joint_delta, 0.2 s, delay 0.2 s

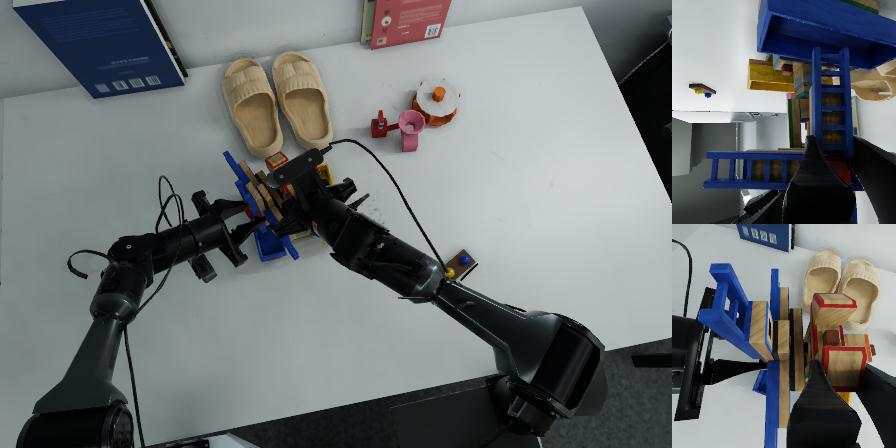R joints 44 104 -91 -21 40 33, 392 18 222, 63 27 -73, 38 -92 -1, 31. L joints -4 101 -62 -78 49 -65, 395 104 156, 37 -78 -50, 91 40 5, 31. Camera 118 13 930, 29 -6 -96, -19 -98 0

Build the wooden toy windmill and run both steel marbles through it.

R515501496506491505487 L493514476508526498486
